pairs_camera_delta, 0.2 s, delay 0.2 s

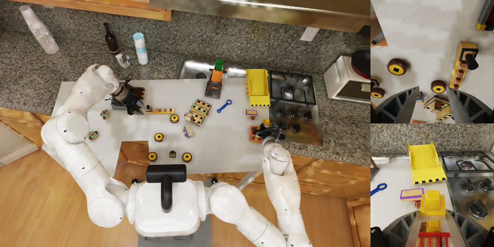R 412 11 1080, 18 -50 85, 98 19 -9, 31. L -218 -68 1105, 48 43 76, -4 -86 51, 36. Camera 1085, 2 -48 -88

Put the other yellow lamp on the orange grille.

R: position x=-3 y=+37 z=+14 rotation rx=-0.1 ry=-0.1 rz=-0.1 grip=-31 | L: rotation rx=+0.0 ry=+0.1 rz=+0.0 grip=+1
